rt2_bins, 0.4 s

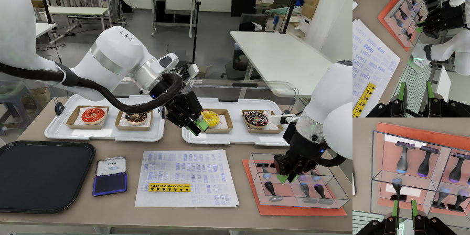R 280 -328 81, -6 6 -100, 16 -98 -7, 23. L 343 -69 207, -45 -71 -54, -38 -40 83, 37. Camera -65 3 573, 78 -1 -63, 1 -100 3

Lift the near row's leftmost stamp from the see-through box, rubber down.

0 124 136 128 131 129 132 187 128 128 128 128 128 128 145
